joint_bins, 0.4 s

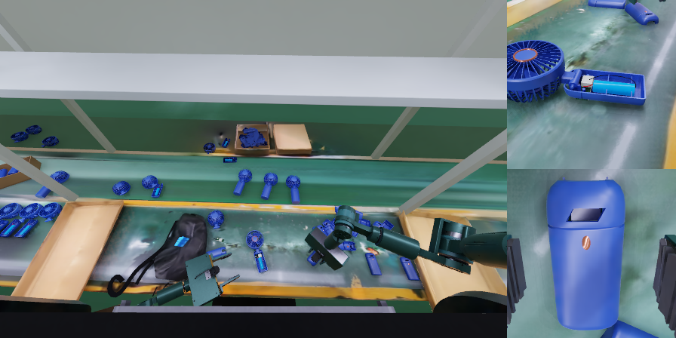R joints -81 63 43 -101 25 86 -67, 256 -281 50, 0 0 -100, 77 63 0, 54. L joints 106 88 -54 -66 28 -24 -14, 204 88 115, 42 -87 -27, -90 -43 -1, 80. Torso joints 22. Base. Camera 60 0 893, 64 0 -77, 0 -100 0

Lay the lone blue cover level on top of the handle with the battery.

128 126 129 134 129 122 122 169 128 128 128 128 128 128 128 255 128 128 128 128
